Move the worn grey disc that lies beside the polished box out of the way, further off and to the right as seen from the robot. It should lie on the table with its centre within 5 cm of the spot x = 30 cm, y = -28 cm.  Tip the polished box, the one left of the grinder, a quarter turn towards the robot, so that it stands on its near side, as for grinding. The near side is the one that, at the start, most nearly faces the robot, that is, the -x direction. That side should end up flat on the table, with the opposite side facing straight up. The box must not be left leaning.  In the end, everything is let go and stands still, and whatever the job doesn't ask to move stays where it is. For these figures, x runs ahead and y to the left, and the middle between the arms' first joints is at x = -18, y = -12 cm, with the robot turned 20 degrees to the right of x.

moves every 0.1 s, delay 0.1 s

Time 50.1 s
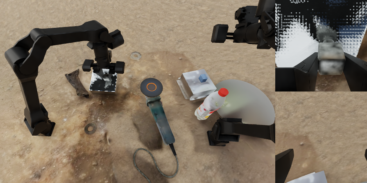C559 R593596376504565576600500495087 L460644355497599490600502495024

L498495490514500499500
L499495491513500499500
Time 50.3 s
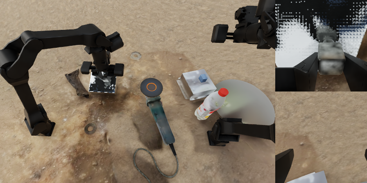C559 R593596376504565576600500495087 L460643352497600499600503495024

L499496495509500499500
L499497495508500499500
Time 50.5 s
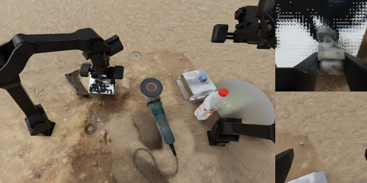C559 R593596376504565576600500495087 L460642350498600507600502495024

L499498495509499499500
L499498494510500499500
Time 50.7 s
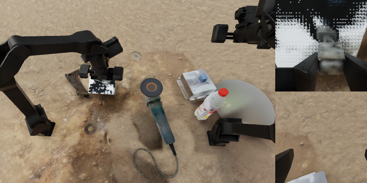C559 R593596376504565576600500495087 L460642350498599511600502495024

L499498494509500499500
L499498494508500499500
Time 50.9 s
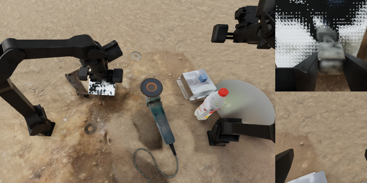C559 R593596376504565576600500495087 L460642348499598519600502495024

L498500496507499500500
L499500497506499500500
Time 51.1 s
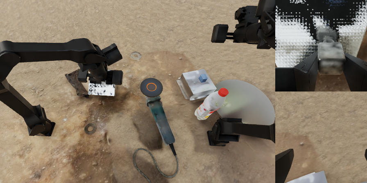C559 R593596376504565576600500495087 L460642347499597524600502495024

L499499498504500500500
L499499498504500499500
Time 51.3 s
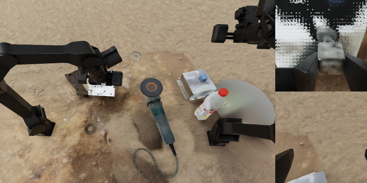C559 R593596376504565576600500495087 L460642346499596528600502495024

L499500497505500499500
L499500497506499500500
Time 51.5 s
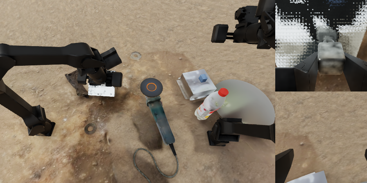C559 R593596376504565576600500495087 L459642345500596529600502494024

L499500497506499500500
L499500497505500500500
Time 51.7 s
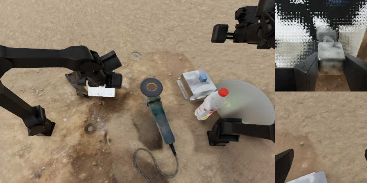C559 R593596376504565576600500495087 L459642344500594534600502495024

L498501497504500500500
L499501497504499500500
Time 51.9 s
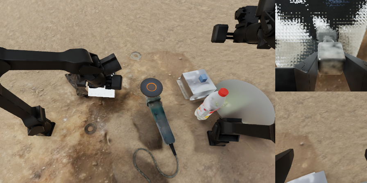C559 R593596376504565576600500495087 L459642343500593537600502494024

L499501497504499500500
L499501497505500500500
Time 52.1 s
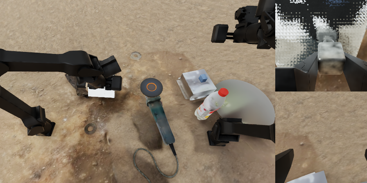C559 R593596376504565576600500495087 L459642343500592540600502495024

L498501497505500500500
L498501499
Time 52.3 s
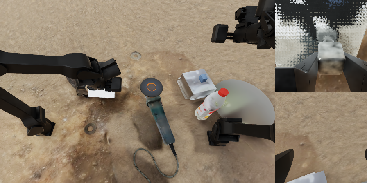C559 R593596376504565576600500495087 L459642342500591542600502495024

hold
hold
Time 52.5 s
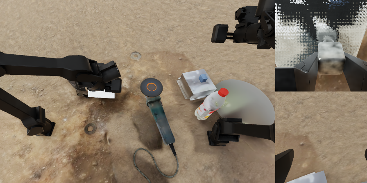C559 R593596376504565576600500495087 L459642342501590544600502495024

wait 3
L499503497500500500508
L499506494
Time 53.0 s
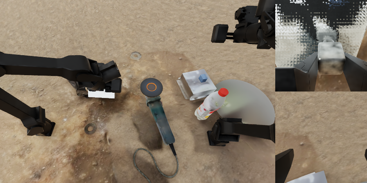C559 R593596376504565576600500495087 L459642342501590544600502495024

L498507491
L497507488498500501508
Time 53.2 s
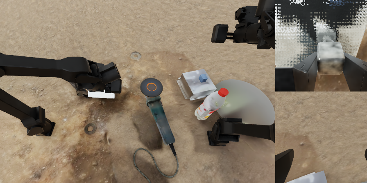C559 R593596376504565576600500495087 L459642341501589546600501495025

L497507486497500501500
L498507487
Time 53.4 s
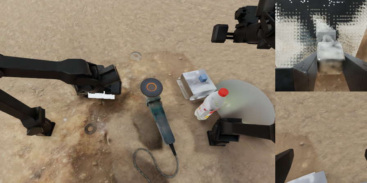C559 R593596376504565576600500495087 L459643339502589546600501495026

L498507487
L497507488
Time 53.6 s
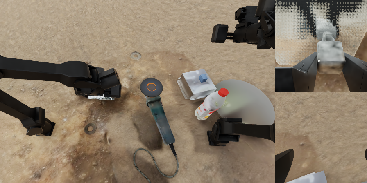C559 R593596376504565576600500495087 L459643337501589545600501495026

L498508488
L498507489498500501500
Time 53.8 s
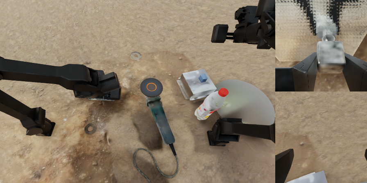C559 R593596376504565576600500495087 L459645334501590544600501495026

L498507489
L498507490
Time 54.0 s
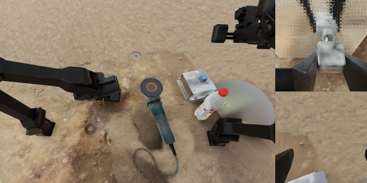C559 R593596376504565576600500495087 L459646332501590544600502494026

L498507490
L499507491
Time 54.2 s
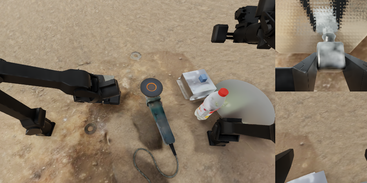C559 R593596376504565576600500495087 L459648330501590543600502494026

L499507491
L499507491499500500500
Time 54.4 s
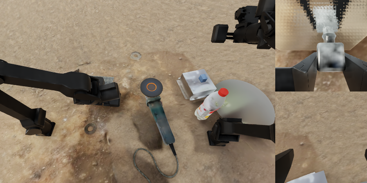C559 R593596376504565576600500495087 L458649328501590543600502494026

L499507493
L499506494
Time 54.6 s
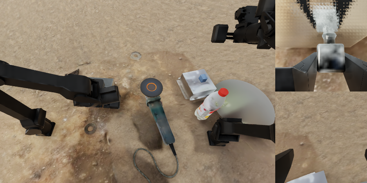C559 R593596376504565576600500495087 L458650326501590543600502495026

L499505495
L499504496
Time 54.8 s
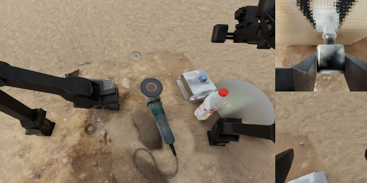C559 R593596376504565576600500495087 L458651325501591542600502494026

L500502498499499500524
L499501499499499500524
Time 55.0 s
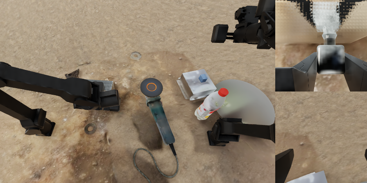C559 R593596376504565576600500495087 L458652325500591542600502495031

L500500500500500500513
hold
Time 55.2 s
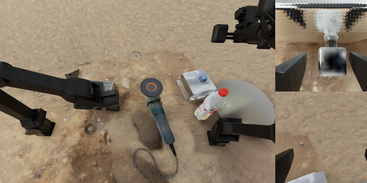C559 R593596376504565576600500495087 L458652325500591541600502495051

hold
hold
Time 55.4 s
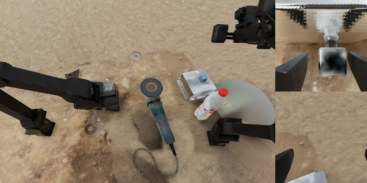C559 R593596376504565576600500495087 L458652325500591542600502495049

hold
hold
L500494498499500500510
